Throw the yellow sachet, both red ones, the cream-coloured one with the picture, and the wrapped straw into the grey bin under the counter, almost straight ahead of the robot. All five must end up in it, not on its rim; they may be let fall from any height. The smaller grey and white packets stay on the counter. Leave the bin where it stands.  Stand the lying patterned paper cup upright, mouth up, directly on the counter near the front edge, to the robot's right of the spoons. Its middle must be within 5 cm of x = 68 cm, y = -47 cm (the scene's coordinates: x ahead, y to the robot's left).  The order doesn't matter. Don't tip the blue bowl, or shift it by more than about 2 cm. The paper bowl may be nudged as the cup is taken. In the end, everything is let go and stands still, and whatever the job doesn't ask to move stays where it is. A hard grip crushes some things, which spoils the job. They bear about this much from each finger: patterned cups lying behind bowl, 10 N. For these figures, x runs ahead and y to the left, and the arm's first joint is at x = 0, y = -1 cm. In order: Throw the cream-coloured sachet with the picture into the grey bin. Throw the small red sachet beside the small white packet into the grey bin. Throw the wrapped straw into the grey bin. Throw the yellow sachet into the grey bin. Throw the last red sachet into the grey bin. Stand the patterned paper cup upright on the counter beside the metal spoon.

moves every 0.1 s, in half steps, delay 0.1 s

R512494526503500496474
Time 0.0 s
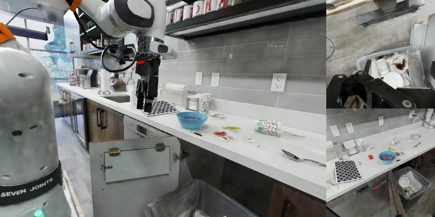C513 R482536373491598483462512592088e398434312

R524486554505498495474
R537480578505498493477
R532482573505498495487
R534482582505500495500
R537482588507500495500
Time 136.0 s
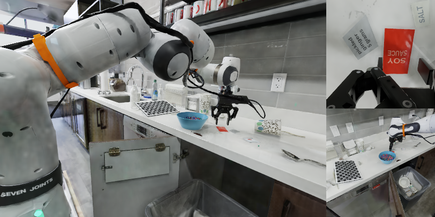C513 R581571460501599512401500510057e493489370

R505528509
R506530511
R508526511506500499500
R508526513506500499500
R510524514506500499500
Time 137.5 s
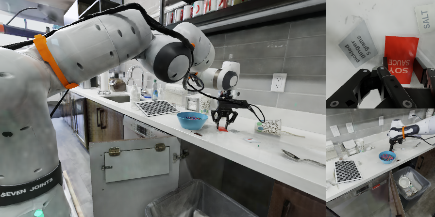C513 R581576460501599512401500511044e493490370

R501514508
R501514508
R499514506
R499514506
R499514506
R499514506
R499514506
R497514506
R497514506
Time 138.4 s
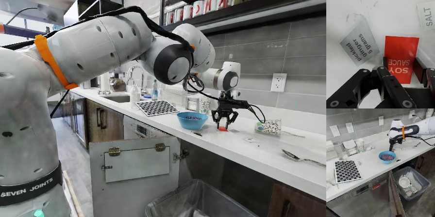C513 R581576460501599513401500511044e493491370

R497514506
R497514506
R497514506
R497514506
R497514506
R497514506
R497514506
R498508502
R498502498
R502502498502498500500
R504502501504498501500
R506502501506498499500
R508502499506498499500
R508502499508496499500
R507502497508496501500
R507502497508496501500
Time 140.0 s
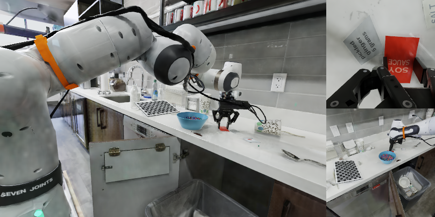C513 R583576461502599517401500512044e494492370

R507502497506496501500
R504502499504494501500
hold
hold
hold
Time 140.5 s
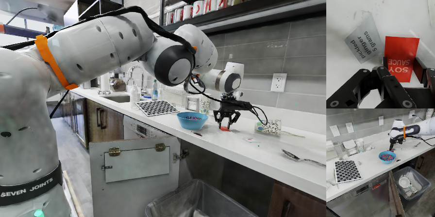C513 R584576461502598519401500512044e494492369

R500496498
R500490498
R497480495
R493470493
R494468513504498501474
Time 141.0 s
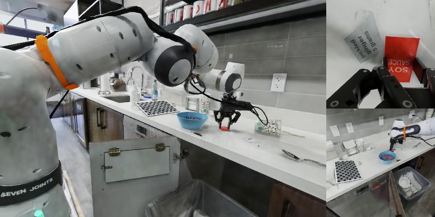C513 R584576461502598520401500511044e494492369

R495466532508498499474
R496468530506498499478
R500470538514498498487
R504474543519498497500
R506476543521498495500
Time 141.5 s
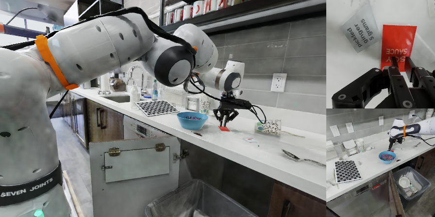C513 R584573466502596526401499510018e494492369

R504482529517498496500
R501482522514498498500
R499482518512498500500
R497480520512496500500
R497480522512496498500
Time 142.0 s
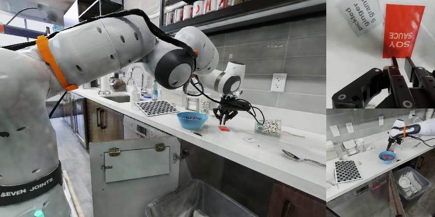C513 R585572471503593536400499510018e495493368

R497480522512496498500
R495482521512498498500
R494484515508498499500
R495484507506498499500
R493484503
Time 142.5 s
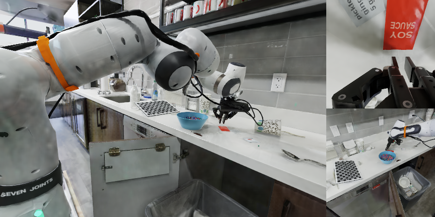C513 R585571475503591542400499509018e496493367

R494484501
R494484501
R494484501
R494484501
R494486497
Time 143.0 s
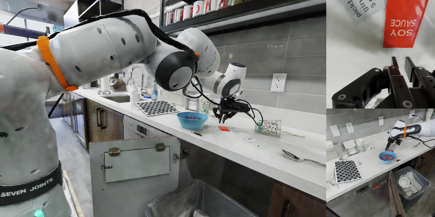C513 R585571476503590543400499509018e496493367

R495490495
R497494495
R499498496
hold
hold
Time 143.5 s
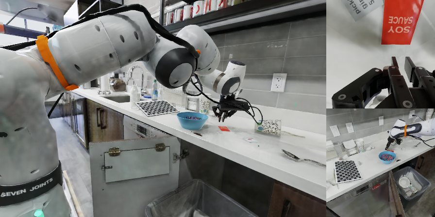C513 R584569475503590543400500508018e496492366

hold
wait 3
R506512503
R511526506502504498500
R509532507
R508538511
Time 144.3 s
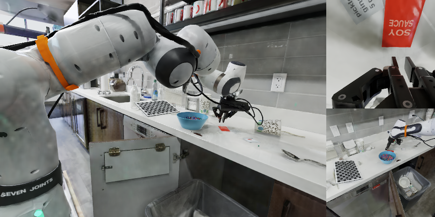C513 R585571474504590543400500509018e496492366

R504536513
R504530513
R504520513
R504514513
R505510505498500500500
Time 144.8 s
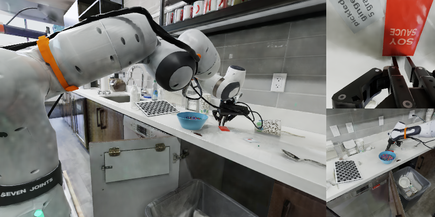C513 R585575474504590543400499510018e496494366

R505510497496500499500
R503510490492498501500
R502508484490498501500
R501508478486498502500
R500508474484496502500
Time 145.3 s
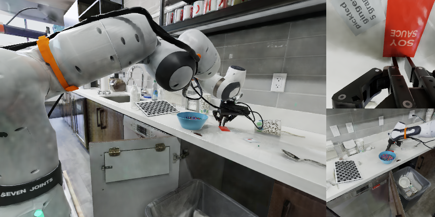C513 R585575473504591542400500510018e496494366

R498508471484496502500
R498508471484496502500
R499508478486496500500
R499508478484496500500
R499508478484496500500
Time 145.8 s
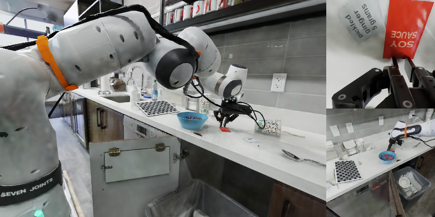C513 R585575469502593537400499509018e496493366

R499508480484496500500
R499510478484496500500
R500510476484496498500
R500510476486498498500
R499510482488498498500
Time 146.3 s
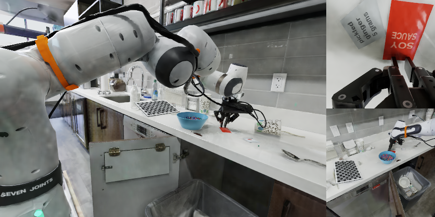C513 R585575467501594533400499507018e496492366

R498510484488498498500
R496510487490498501500
R496510487490498501500
R496510489490498501500
R496510489490498499500
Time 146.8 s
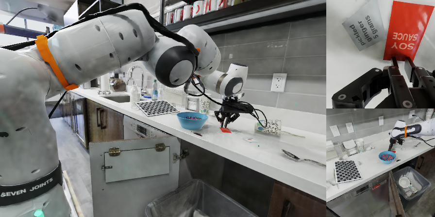C513 R585575466501595531400499507018e496492366

R497510491492498499500
R499508496
R499508496
R500508498
R500508498
